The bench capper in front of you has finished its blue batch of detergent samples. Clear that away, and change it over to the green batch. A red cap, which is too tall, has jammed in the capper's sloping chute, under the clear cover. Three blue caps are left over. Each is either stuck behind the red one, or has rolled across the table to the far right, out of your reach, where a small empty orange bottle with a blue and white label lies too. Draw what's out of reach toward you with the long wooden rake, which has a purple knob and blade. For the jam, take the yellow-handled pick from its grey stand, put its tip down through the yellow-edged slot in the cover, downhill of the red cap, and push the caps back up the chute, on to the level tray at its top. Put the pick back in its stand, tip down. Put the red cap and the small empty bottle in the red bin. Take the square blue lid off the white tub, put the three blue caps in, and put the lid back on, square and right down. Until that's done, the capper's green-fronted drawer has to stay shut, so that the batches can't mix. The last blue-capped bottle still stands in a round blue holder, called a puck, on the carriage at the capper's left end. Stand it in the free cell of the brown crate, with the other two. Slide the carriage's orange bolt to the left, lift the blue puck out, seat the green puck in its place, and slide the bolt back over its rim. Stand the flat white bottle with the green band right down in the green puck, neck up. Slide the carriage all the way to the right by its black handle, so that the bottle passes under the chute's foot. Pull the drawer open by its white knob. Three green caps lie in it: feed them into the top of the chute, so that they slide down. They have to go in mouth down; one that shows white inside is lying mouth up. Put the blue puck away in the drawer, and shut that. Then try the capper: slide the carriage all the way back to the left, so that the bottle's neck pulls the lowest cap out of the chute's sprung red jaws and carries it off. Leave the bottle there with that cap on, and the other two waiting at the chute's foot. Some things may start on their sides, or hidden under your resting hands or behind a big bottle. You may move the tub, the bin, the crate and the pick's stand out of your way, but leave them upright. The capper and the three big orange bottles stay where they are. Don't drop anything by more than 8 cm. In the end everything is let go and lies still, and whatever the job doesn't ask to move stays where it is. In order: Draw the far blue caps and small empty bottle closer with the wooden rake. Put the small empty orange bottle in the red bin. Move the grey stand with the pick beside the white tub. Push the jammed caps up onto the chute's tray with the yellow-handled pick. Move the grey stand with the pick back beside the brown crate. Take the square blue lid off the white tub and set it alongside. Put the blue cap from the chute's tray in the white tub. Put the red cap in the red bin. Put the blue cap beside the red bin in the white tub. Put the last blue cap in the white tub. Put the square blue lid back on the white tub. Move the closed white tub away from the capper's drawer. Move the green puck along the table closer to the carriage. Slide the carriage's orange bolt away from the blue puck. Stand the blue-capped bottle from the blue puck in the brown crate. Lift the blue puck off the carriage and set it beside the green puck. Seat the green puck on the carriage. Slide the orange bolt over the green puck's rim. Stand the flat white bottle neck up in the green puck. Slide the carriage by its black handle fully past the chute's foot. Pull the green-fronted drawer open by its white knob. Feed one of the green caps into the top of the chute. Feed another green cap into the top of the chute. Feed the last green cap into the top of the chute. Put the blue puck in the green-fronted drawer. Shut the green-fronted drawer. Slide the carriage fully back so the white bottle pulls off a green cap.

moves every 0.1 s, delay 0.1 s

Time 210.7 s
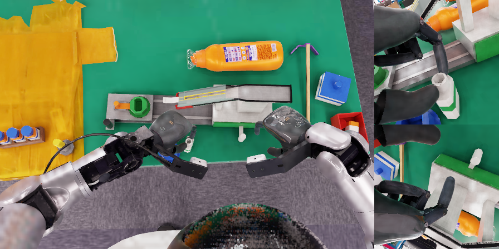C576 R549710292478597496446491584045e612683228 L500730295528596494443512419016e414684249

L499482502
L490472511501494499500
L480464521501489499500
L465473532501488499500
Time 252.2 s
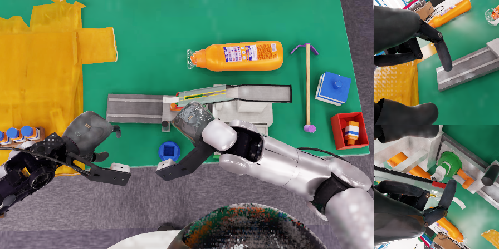C576 R497715296497599512431489572058e579681257 L450712290516599501449509414046e376669231

R478540477499502505508
R485529483499502503505
R492514492e490509483
R498505495e494506488
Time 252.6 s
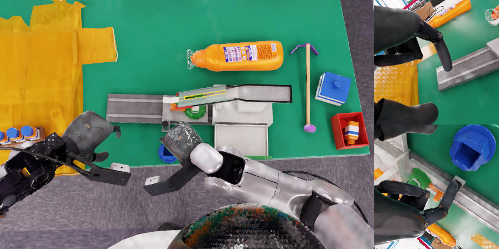C576 R489729288490599513435484574064e574687247 L450712290516599501449509414046e376669231

hold
hold
hold
R494511507
R488522514
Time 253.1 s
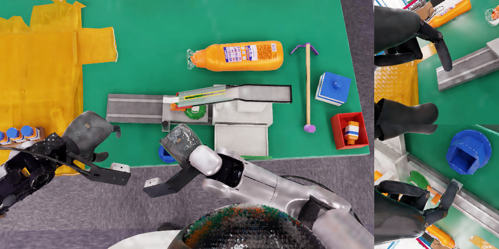C576 R488731288489599512435484574064e572689245 L450712290516599501449509414046e376669231

R492522510
R496517503
R499513500e493502494
R500509500e494502494
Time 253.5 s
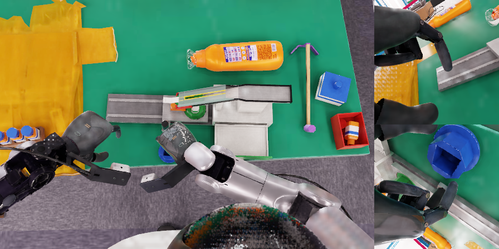C576 R486738291490599512435484574065e567688246 L450712290516599501449509414046e376669231

R499505499500501500477
R500501500500501500477
R500500500500500500491
hold
